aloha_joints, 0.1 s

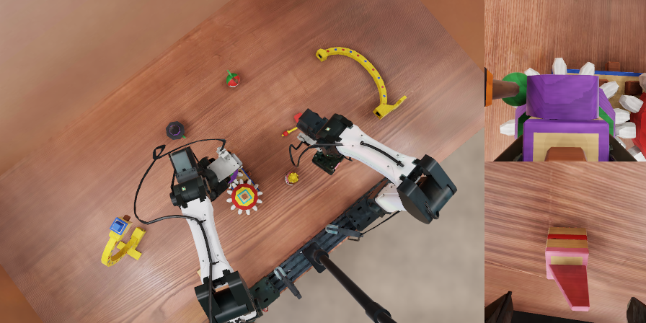R joints 10 88 53 -68 1 -4, 187 -217 83, -24 -7 -97, 25 -97 1, 65. L joints -17 110 83 -54 27 69, 351 61 127, 2 -48 -88, -100 -3 0, 32. Camera 253 65 1273, 7 -6 -100, -61 -79 0
[-0.305, 1.914, 1.447, -0.941, 0.466, 1.204, 0.35, 0.178, 1.542, 0.919, -1.186, 0.026, -0.068, 0.72]

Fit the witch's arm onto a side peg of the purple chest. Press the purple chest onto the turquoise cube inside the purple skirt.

[-0.303, 1.912, 1.450, -0.952, 0.460, 1.208, 0.47, 0.178, 1.542, 0.919, -1.186, 0.026, -0.068, 0.72]
